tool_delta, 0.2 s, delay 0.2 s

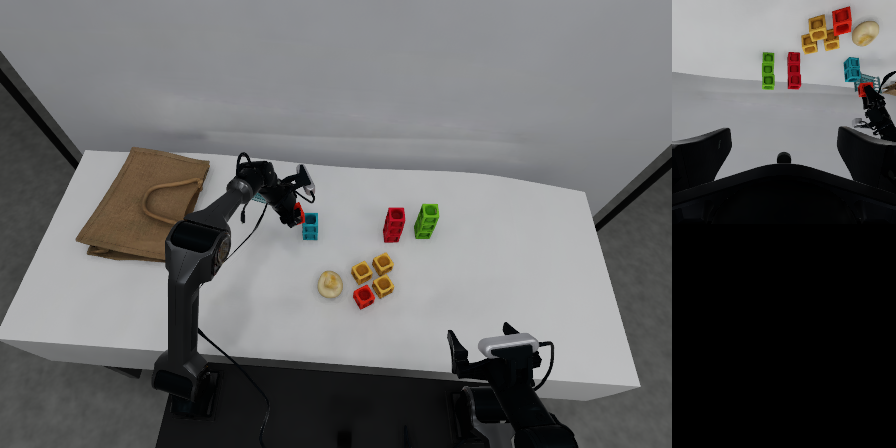R 281 758 207, -12 49 86, -99 -1 -14, 100. L -98 961 591, 31 94 12, -38 1 93, 44. Camera 1101, 1 86 50, 100 -2 0

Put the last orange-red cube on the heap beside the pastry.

R500500500 L448450502498499497485
